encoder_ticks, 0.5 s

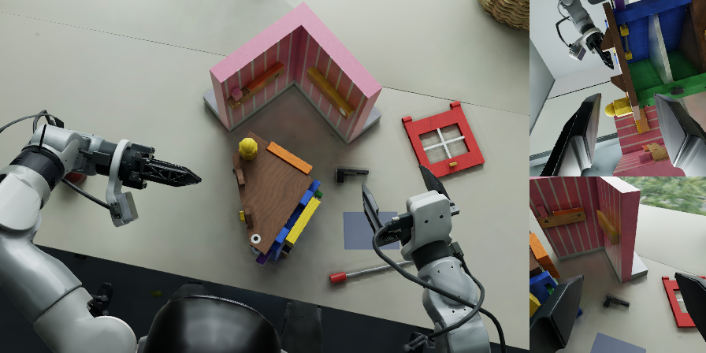R joints 5 -58 -18 -37 64 36 8, 304 -169 170, 84 46 -28, 48 -88 1, 79. L joints -90 71 -120 22 62 -38 84, 251 110 151, -2 -99 -11, 27 10 -96, 45. Camera 77 -32 936, 25 5 -97, 20 -98 0
2111,1388,1843,1632,2775,2461,2142,79,1027,2858,686,2303,2758,1614,3007,45

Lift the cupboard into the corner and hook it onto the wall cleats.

2111,1388,1843,1632,2775,2461,2142,80,1168,2898,865,2205,2746,1597,2913,44
